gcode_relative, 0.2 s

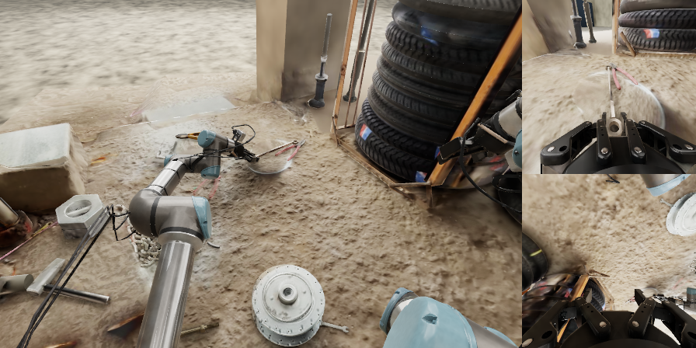R 378 -477 417, 48 0 -88, 0 100 0, 88. L 952 -2 25, 37 -67 -65, -87 -49 1, 32. Camera -142 69 855, 76 -7 -65, -9 -100 0

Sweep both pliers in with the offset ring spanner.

T2 G91 G1 X-16.6 Y-5.0 Z-0.7 A-0.1 B0.1 C-5.2 S0.1
